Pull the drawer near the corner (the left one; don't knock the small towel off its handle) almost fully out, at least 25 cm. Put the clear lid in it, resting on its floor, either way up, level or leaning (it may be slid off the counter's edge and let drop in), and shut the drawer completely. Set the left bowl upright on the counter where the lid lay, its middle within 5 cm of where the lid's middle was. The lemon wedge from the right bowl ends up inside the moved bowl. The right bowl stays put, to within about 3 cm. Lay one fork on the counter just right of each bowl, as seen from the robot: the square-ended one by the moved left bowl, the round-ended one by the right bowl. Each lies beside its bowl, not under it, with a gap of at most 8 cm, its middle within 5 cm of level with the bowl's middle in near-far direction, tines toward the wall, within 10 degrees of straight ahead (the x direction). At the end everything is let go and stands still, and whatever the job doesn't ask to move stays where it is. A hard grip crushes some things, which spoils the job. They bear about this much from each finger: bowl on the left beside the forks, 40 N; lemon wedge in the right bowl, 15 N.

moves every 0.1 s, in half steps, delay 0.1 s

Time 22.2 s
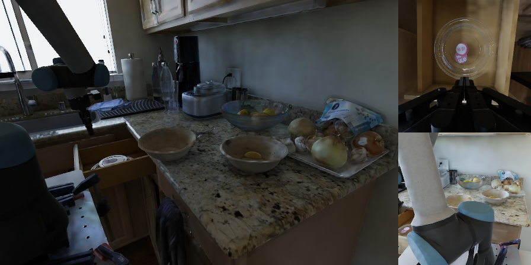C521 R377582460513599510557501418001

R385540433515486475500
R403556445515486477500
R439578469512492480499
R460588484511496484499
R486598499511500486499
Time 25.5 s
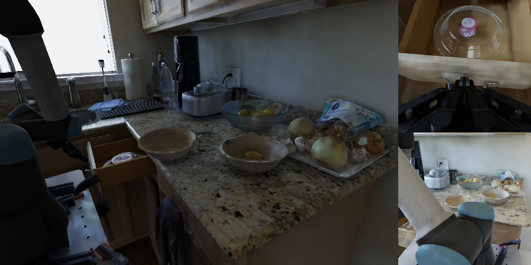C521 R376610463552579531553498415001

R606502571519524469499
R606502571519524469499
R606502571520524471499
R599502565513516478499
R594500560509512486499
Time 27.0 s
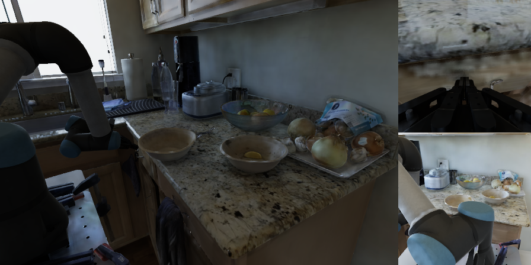C521 R420611492580553527532500405001

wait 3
R504500501
R506500501
R507500504
R505500503
R504500503
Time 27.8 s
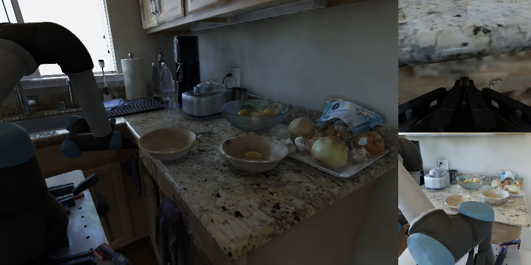C521 R420611493580554527532500405001

R504500503
R505500503
R500500500
R500500500
hold
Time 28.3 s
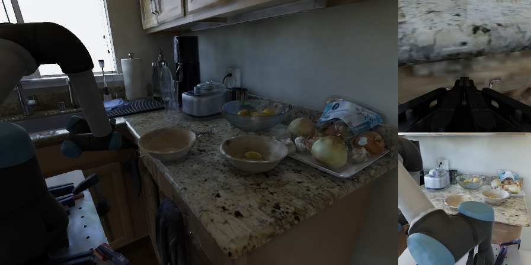C521 R421611492580554527532500405001

hold
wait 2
R487492493497498504499
R478486487496496507499
R448466473492492519499
R428452463490488529499
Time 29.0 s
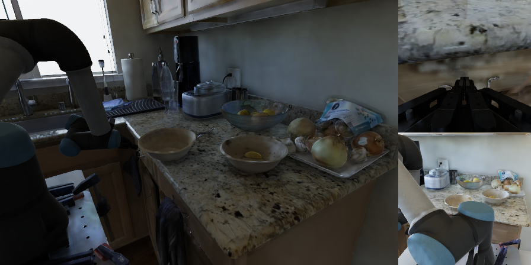C521 R417610490577558527534499406001

R430416451485488542539
R450396447484488548539
R494368450481494553539
R524362454479498555527
R573368462479504553514
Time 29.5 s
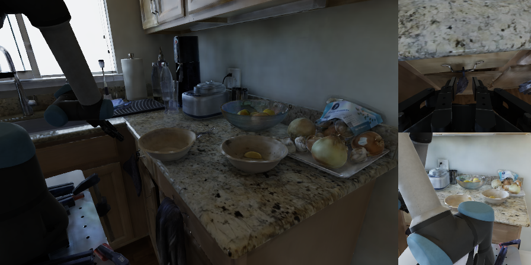C521 R409587479548585521540499409039

R595384464480504549500
R628418475486508538500
R641440482490510529500
R653464489494512521500
R655468489494512519500
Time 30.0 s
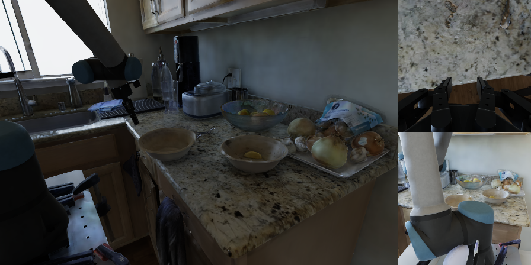C521 R436570473522597508535500406040

R657474491496512518500
R655474491496512518500
R655476491494512519500
R655478491494512519500
R640482492494510517500
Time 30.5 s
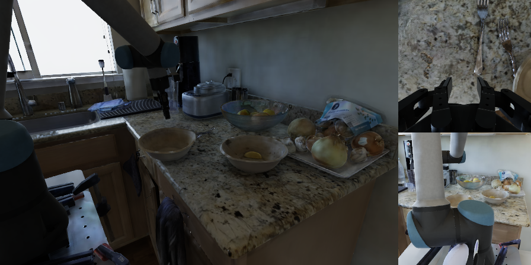C521 R471565471508600502526500403040

R622486492495508515500
R585490495496506511500
R558494496498504508500
R525498497
R511500498
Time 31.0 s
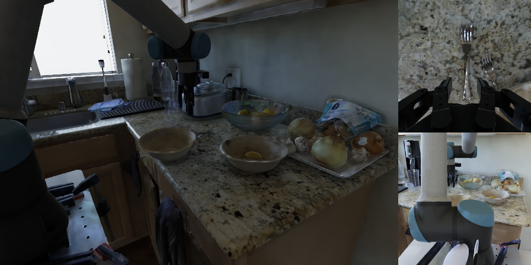C521 R490563470500600500521500402040

hold
hold
R502514500500500500490
R502526498500500500490
R504556499500498500490
R505578497
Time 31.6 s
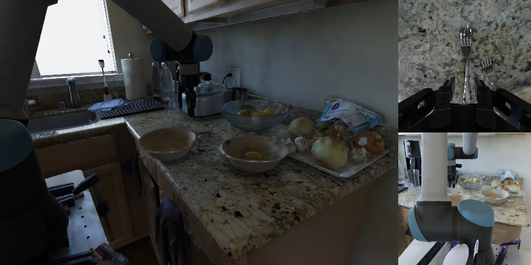C521 R490566470500600500522500402030

R503582496
R501568494500498500500
R501550496
R501544496
R500536498
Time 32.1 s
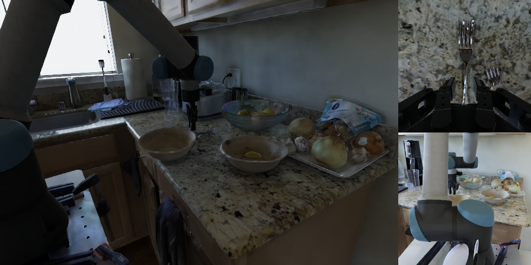C521 R491581469500600500523500403030

R500532498
R500520498
R498510498
R498502498498500500470
R498502498498500500470
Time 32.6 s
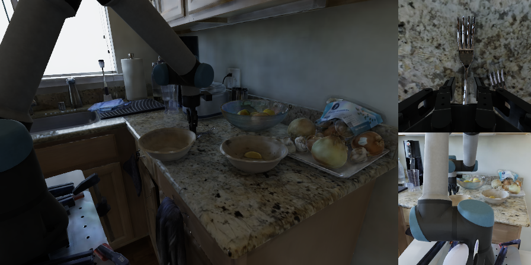C521 R491585469500600500523500403030

R498502498500500500470
R498502500500500500485
R498502500500500502494
R498502500498500502494
R498502500500500500494
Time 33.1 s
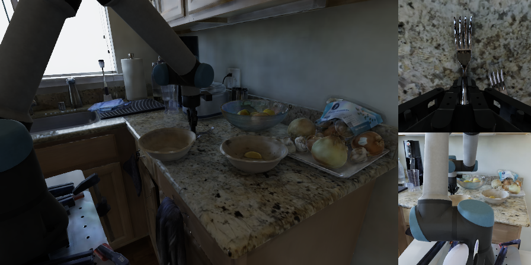C521 R491585469500600500523500403006

hold
hold
hold
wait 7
R498488498
R498474498
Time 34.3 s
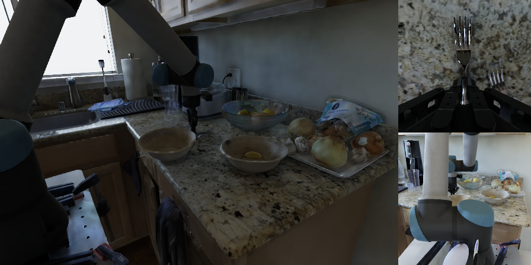C521 R491584469500600500523500403006

R498434500
R502400502
R512380490
R523384476502498498494
R550418437502492498494
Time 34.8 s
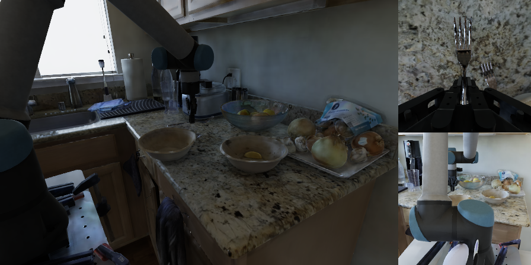C521 R492567467499600499523499403006

R568448408502488498494
R586478379500486498494
R589484373500488498494
R594490368500488498494
R594490370502488498494
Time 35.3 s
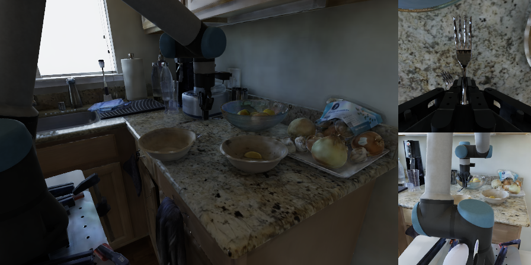C521 R509562442499600499533499405006

R594490368502486498494
R592488368502486498494
R593488366500486498494
R592490368500486498494
R592490368500486498494
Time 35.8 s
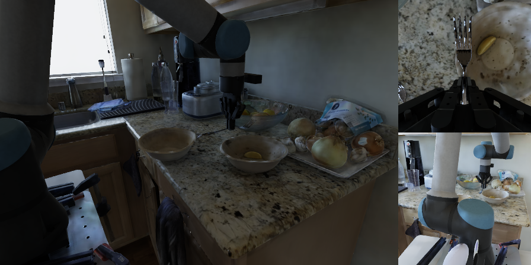C521 R529562412499600499543500410006

R591490368502486498494
R592492368500488498494
R593494366500488498494
R592500370500486498494
R590502371500486498494
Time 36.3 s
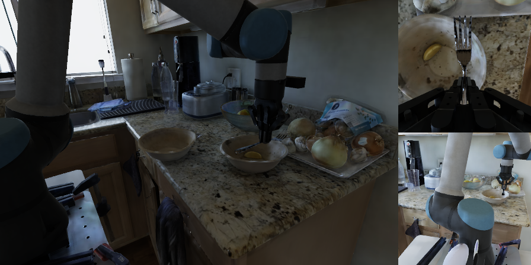C521 R551561380499600500553500415006

R570534400500490498494
R552560425500494500494
R526588464
R513592484
R502576498
